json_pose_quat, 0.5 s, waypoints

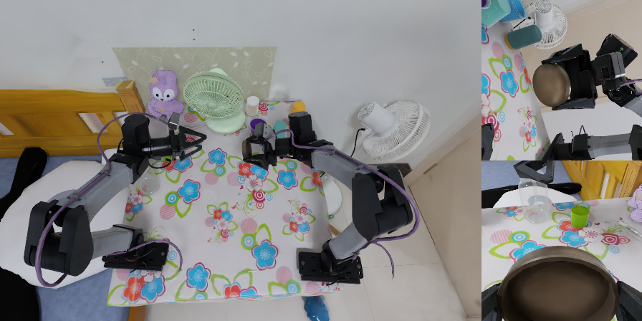R 305 -29 209, 7 94 -34, 100 -6 2, 71. L 285 121 261, 34 -92 -17, -25 -27 93, 89. Camera -175 -13 909, 53 1 -85, 6 -100 3
{"right": {"position": [0.305, -0.029, 0.209], "rotation": [0.387, -0.592, -0.565, -0.425], "gripper": 0.071}, "left": {"position": [0.285, 0.121, 0.261], "rotation": [0.606, 0.765, 0.006, 0.218], "gripper": 0.089}}

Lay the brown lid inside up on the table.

{"right": {"position": [0.308, -0.073, 0.144], "rotation": [0.145, -0.782, -0.574, -0.194], "gripper": 0.031}, "left": {"position": [0.277, 0.181, 0.275], "rotation": [0.401, 0.866, -0.028, 0.297], "gripper": 0.090}}
